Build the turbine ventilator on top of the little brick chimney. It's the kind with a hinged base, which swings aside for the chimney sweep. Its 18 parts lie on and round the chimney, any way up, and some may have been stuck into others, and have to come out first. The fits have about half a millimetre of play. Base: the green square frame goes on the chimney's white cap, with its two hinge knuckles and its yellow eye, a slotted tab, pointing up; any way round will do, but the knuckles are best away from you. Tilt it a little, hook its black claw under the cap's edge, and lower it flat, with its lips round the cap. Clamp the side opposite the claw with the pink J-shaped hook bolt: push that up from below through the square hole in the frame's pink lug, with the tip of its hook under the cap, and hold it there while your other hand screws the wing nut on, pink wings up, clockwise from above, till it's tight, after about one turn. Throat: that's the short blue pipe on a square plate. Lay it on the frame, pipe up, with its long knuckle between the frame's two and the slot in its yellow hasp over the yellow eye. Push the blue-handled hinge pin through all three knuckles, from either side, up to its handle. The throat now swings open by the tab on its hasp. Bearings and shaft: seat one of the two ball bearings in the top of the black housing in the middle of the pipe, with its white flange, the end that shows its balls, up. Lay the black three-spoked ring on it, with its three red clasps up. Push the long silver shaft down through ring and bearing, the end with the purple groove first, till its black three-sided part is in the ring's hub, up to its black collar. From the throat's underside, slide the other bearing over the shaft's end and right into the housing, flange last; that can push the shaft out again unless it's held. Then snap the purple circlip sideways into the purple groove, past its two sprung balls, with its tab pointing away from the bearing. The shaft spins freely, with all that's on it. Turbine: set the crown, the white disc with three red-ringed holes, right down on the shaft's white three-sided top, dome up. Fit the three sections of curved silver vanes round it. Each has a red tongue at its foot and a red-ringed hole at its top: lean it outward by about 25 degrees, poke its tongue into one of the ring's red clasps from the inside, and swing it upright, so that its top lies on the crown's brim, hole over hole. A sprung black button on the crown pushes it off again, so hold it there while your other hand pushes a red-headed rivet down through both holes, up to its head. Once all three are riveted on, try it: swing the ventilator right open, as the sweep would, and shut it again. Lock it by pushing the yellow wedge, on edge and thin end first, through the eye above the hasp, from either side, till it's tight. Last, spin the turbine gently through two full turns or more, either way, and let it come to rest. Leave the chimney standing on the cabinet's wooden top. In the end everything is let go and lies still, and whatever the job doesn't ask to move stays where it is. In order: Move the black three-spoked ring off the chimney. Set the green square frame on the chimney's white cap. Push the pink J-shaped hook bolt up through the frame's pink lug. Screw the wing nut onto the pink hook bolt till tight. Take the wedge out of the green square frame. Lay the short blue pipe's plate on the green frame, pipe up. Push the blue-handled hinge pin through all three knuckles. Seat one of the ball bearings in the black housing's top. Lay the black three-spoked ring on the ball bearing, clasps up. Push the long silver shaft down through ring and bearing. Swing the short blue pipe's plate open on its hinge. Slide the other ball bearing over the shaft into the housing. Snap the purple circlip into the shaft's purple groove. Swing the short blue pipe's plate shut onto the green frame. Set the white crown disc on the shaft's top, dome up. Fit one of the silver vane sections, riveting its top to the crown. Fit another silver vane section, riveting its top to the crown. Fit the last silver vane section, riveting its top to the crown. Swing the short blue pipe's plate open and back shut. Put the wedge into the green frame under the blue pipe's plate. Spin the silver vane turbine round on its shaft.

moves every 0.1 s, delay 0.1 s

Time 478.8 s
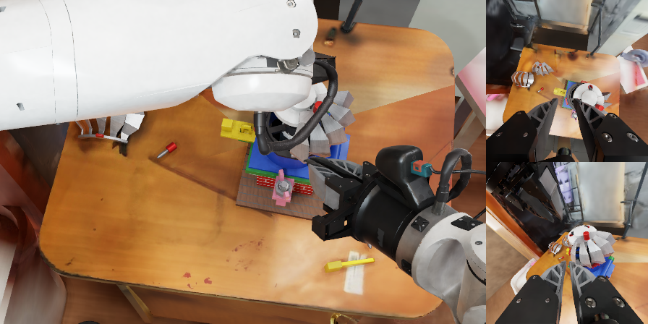C567 R518677324442547567582534547008e618615246 L503668345504593537600497497028e432587294

L488508501501507500500
L490507502501507500500
L490509501501507500500
L489510501501506500500
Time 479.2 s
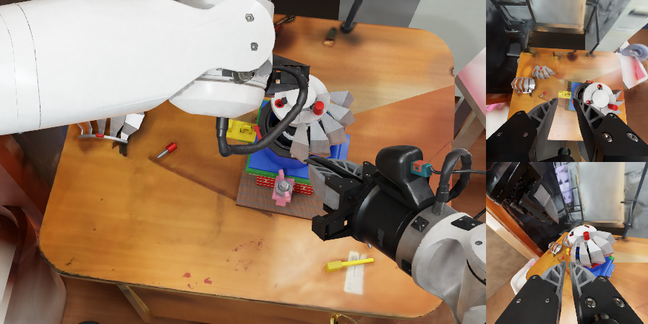C567 R518677324442547567582534547008e618615246 L498671346509592539599496486028e425587292

L489512500500507500500
L489511501501507500500
L488511501501506500500
L492509499500505500500
